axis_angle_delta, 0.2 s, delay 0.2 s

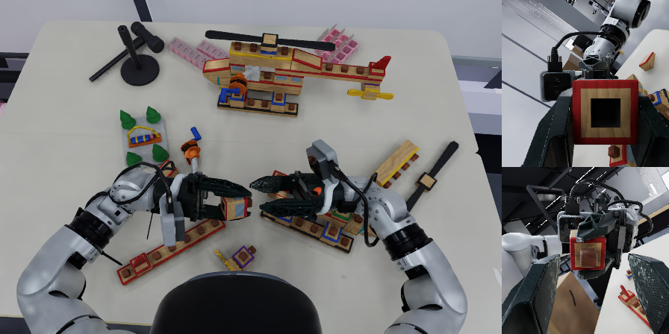R 240 -19 209, -13 94 30, 80 28 -54, 52. L 226 8 214, -16 -99 6, -57 4 -82, 31. Camera 63 -5 700, 42 1 -91, 1 -100 0

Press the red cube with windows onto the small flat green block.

right position: 0.2 0.2 0.5; rotation: 0.81 -0.34 0.47 0.8
left position: 0.7 0.9 1.5; rotation: -0.88 -0.43 -0.20 7.6; gripper: 0.0
